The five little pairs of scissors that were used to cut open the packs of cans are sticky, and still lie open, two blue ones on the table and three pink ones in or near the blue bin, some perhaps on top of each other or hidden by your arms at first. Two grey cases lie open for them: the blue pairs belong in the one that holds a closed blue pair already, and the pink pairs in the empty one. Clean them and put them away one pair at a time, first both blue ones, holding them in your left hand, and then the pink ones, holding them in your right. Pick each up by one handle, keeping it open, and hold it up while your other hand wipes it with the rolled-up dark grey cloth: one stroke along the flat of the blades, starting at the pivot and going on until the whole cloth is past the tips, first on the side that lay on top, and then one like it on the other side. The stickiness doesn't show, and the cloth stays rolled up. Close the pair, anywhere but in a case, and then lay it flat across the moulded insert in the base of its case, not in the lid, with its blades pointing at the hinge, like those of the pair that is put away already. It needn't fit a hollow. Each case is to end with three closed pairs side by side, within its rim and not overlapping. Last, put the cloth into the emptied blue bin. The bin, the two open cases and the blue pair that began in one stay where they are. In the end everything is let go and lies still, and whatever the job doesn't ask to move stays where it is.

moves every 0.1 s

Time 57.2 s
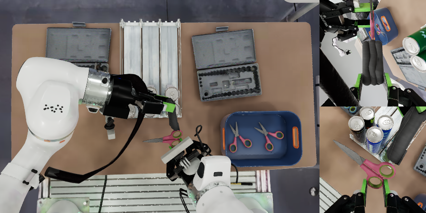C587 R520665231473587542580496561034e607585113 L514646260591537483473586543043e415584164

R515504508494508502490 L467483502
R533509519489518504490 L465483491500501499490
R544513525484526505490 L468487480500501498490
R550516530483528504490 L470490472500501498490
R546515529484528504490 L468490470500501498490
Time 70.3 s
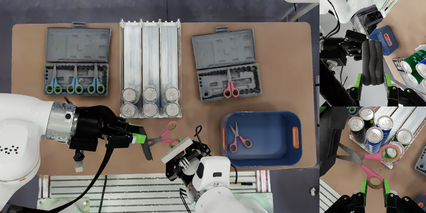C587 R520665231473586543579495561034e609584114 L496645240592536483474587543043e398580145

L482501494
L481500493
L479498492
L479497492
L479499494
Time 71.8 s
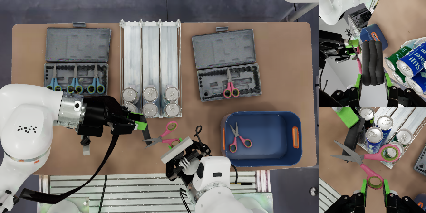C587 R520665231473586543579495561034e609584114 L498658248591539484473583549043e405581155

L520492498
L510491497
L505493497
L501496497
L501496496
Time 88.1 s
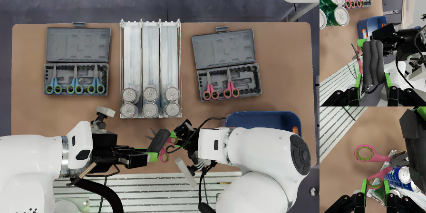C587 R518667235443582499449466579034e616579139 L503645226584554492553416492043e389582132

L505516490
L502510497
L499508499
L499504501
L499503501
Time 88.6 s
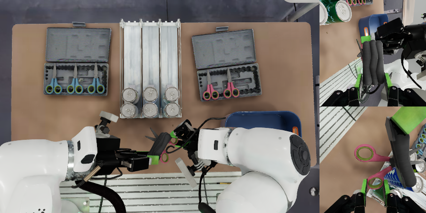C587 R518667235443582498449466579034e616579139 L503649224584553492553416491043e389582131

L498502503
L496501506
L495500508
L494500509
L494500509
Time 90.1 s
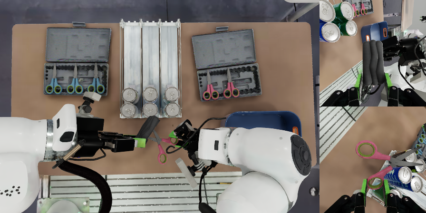C587 R518667235443582499449466579034e616579138 L494644236584553493553415491043e391581135

L486490513
L486492513497499502490
L487495512495498504490
L486510508495498505490
L483522503496498505490
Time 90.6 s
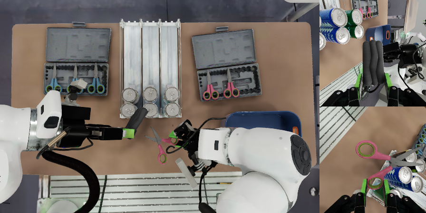C587 R518667235443582498449466579034e616579138 L487644241582557492557418499043e391581136

L485532489498499503490
L491533478
L505529474
L515524478
L524515481
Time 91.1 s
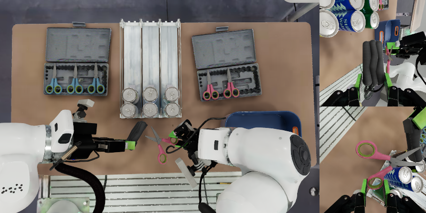C587 R518667235443582498449466579034e616579139 L488659231581558492558419500043e389582133

L525511482
L522502486
L519496490
L513493495
L509494498
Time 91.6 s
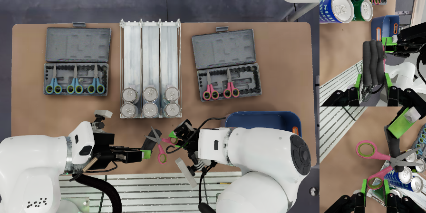C587 R518667235443582499449466579034e616579139 L498659225581558492558419499043e390582132

L504497500
L503496500
L502496502
L500495503
L498494505
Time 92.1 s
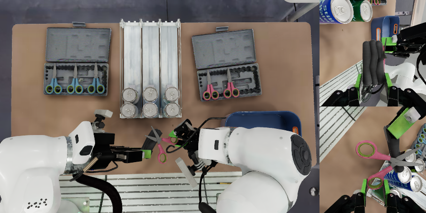C587 R518667235443582499449466579034e616579139 L498658226581558492558419499043e390582132

L496493507
L496492508
L497492508
L496492508
L496493507
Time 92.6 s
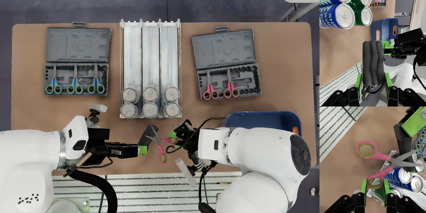C587 R518667235443582498449466579034e616579139 L495656229581558492558419499043e390582133

L495493508
L495493508
L494492509
L493493509
L491491511
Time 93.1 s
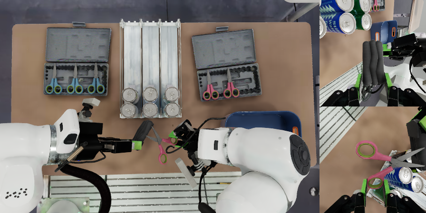C587 R518667234443582498449466579034e616579139 L491653233581558493558418499043e390581133

L490491512
L488491513
R500498501 L487492513
L478494498
L470497482
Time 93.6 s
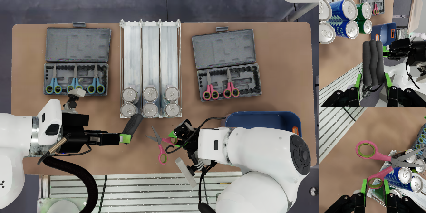C587 R518667235443582499449466579034e616579139 L483649236581558492558419499043e388583131

L477500450
L490502430
L515506429
L528506442
L542506460
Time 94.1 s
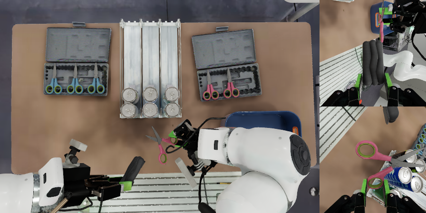C587 R518667235443582498449466579034e616579139 L488650205581558492558419499043e376591109

L545507472
L537510494
L529513509
L524513518
L524513514
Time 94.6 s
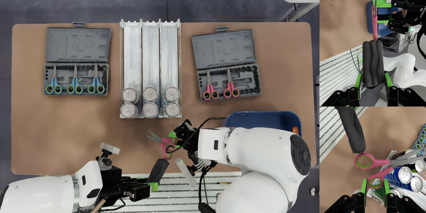C587 R518667235443582498449466579034e616579139 L504657204581558492558419500043e381586119

L517509509
L509504506
L503499503
L501499502
L501499502
L501499502
L501499502
L501499502
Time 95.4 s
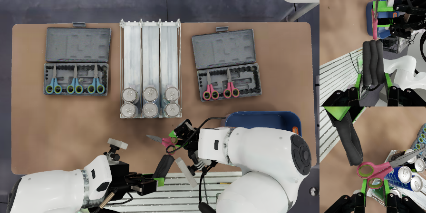C587 R518667235443582499449466579034e616579139 L507659206581558492558419500043e385584123

L501499502
L501499502
L501499502
R508502503498502499490 L501499502
R516504506496505497490 L501499502
R538508515493510492490 L499501504507504501490
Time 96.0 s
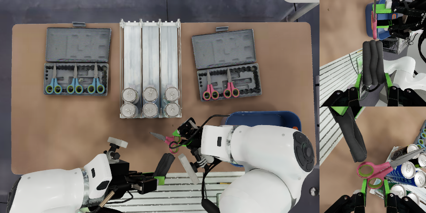C587 R523668236446584498452472583034e616579139 L507658207581558492558419497043e386584124

R552509523491515490490 L499504502513509503490
R561511527490517488490 L498506506523516506490
R560512527491518488490 L498507508532523508490
R559513527492518487490 L497508510533525510490
R559513527492518487490 L496508510531526510490
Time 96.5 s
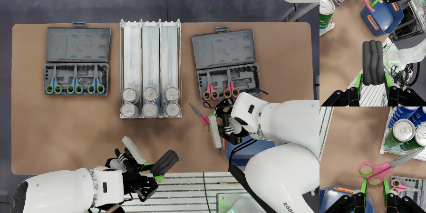C587 R554675250465594498480495598034e613579142 L506661211569572497555445438043e388583126

R559515529493519487490 L496508510530528511490
R557517530494519487490 L496508511529529511490
R556520530495519487490 L497508510526528511490
R556521531496519488490 L497508509524527511490
R556522532497520488490 L497506506516520509490
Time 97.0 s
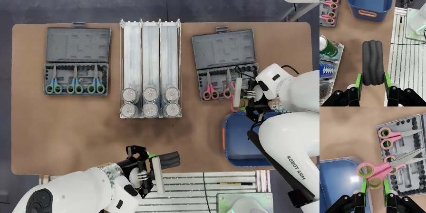C587 R583685265487599497517505598034e608580155 L504665216553585504518494402043e392582129

R556523532498520487490 L498503504509512506490
R551523530499518488490 L498501501504506503490
R547524529500517489490
R529523517500510493490
R511521508500502497490
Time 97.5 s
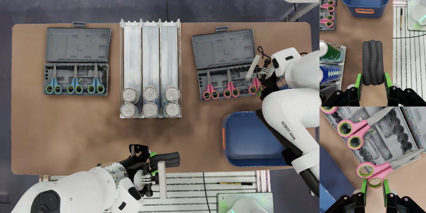C587 R604698278504600496543502590034e605583170 L504666217550587505510500400043e393581130

R500510502
R503502502
R503499502
R502500502
R501500501
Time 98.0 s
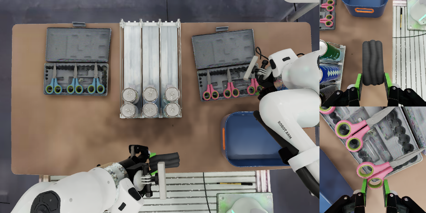C587 R604700278504600497543501590034e605583171 L504666217549587505510500400043e393581130

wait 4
R501502501
R500504501
R500509501
R499513500501500501490
R499514500
R499513500
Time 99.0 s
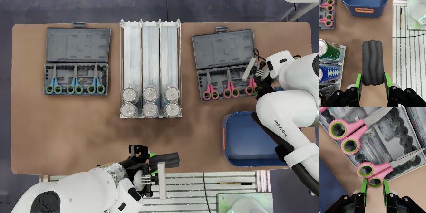C587 R604705278503600498543501590034e604584173 L504666217549587505510500400043e393582130

R499508500500500501514
R499505500500500501510
R500501500501500501510
hold
hold
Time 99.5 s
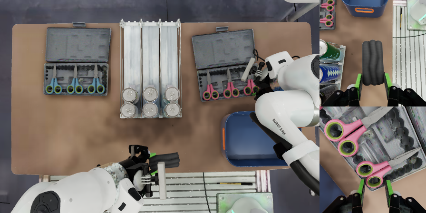C587 R604707279502600499543500590044e604585174 L504666217549587505510500400043e393582130

hold
hold
hold
hold
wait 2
R500491500 L509501501
